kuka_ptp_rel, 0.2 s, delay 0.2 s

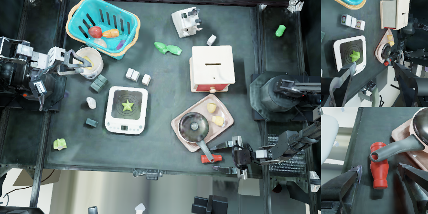R joints 77 19 56 -99 57 162, -250 -229 17, -9 87 -49, 99 11 2, 58. L joints 0 -61 60 1 38 90, 5 229 235, -2 -79 -61, -3 -61 79, 62. Camera -269 -26 942, 22 1 -98, 5 -100 0

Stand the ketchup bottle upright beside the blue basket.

R: PTP_REL {A1 -0.39, A2 0.24, A3 -0.01, A4 -0.63, A5 0.19, A6 0.01}
R: GRIP(53.4)
